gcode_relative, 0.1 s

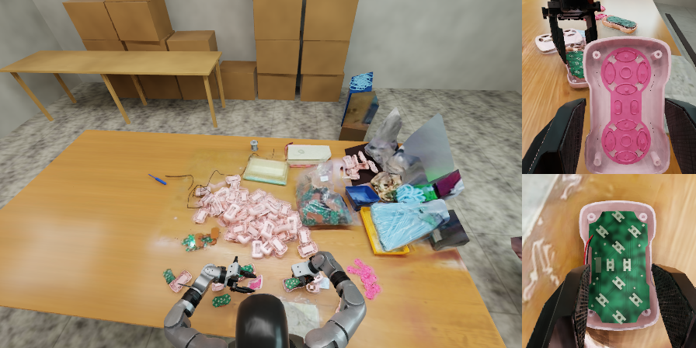R 268 -139 27, -14 59 -80, 97 24 0, 38. L 243 37 110, -19 -95 -27, -98 15 14, 48. Camera -63 -5 1036, 69 -2 -72, -6 -100 -3

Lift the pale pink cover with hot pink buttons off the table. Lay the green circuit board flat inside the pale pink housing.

T1 G91 G1 X0.2 Y0.1 Z-0.3 A0.0 B0.0 C0.0 S0.0
T2 G91 G1 X0.0 Y0.0 Z0.0 A0.0 B0.0 C0.0 S4.4
